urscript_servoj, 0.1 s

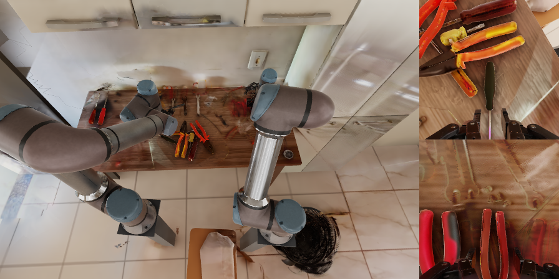R joints 82 -57 102 -144 -88 -13, 665 -249 14, 17 2 -99, -10 100 1, 57. L joints 68 -89 129 -130 -90 -86, 428 272 87, 0 1 -100, -90 44 0, 31. Camera -188 -22 1047, 51 3 -86, 6 -100 0
servoj([1.4387, -0.9907, 1.7722, -2.5059, -1.5295, -0.2194]) # right
rq_move(90) # right
servoj([1.1829, -1.5461, 2.2493, -2.2678, -1.5756, -1.4973]) # left
rq_move(165) # left

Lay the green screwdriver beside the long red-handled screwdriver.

servoj([1.4401, -1.0268, 1.7648, -2.4635, -1.5296, -0.2180]) # right
rq_move(92) # right
servoj([1.1835, -1.5063, 2.2729, -2.3312, -1.5764, -1.4971]) # left
